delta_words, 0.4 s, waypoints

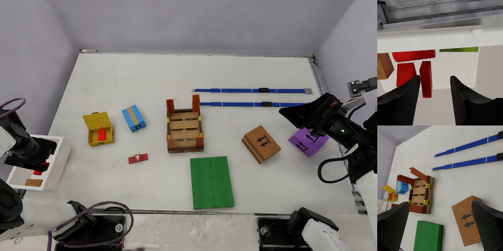R 295 490 286, -45 29 84, 74 65 17, 91. L -492 671 207, -36 93 5, 15 1 99, 42. Camera 706, -1 89 45, 100 1 0

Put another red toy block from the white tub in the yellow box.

R right 0 tipaway 0 open 1 L left 3 up 12 away 19 tipaway 1 tipleft 2 open 1
